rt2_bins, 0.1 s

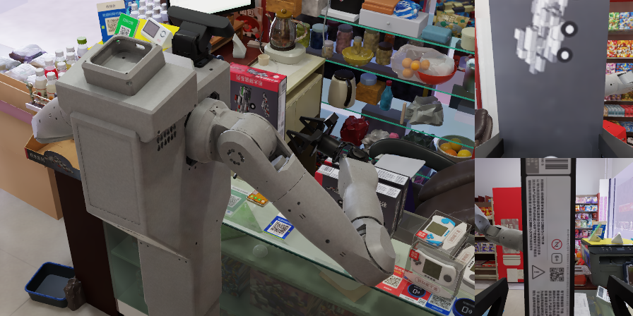R 455 -138 384, 0 95 31, 100 0 -1, 86. L 447 80 391, 0 -96 28, -100 0 1, 54. Base. Head 0 55. Camera -1111 -825 1466, 71 41 -58, 50 -87 0

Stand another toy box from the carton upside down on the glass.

0 128 128 128 128 128 128 8 129 128 128 129 127 128 220 128 128 128 128 128
